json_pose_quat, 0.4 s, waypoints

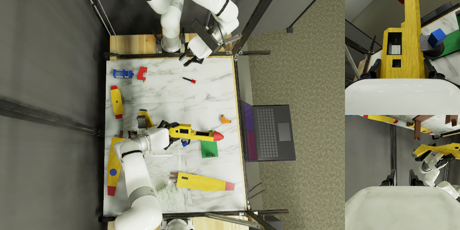R -54 -299 282, 79 56 -26, -58 81 0, 27. L -13 26 216, -87 -31 -39, -2 80 -60, 68. Camera 16 134 1284, -1 -17 -98, -100 3 0
{"right": {"position": [-0.054, -0.299, 0.282], "rotation": [0.580, -0.243, 0.755, 0.185], "gripper": 0.027}, "left": {"position": [-0.013, 0.026, 0.216], "rotation": [0.478, -0.151, -0.820, 0.275], "gripper": 0.068}}

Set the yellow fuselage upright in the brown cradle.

{"right": {"rotation": [0.580, -0.242, 0.755, 0.185], "gripper": 0.028}, "left": {"position": [0.035, 0.068, 0.244], "rotation": [0.426, -0.170, -0.758, 0.464], "gripper": 0.027}}
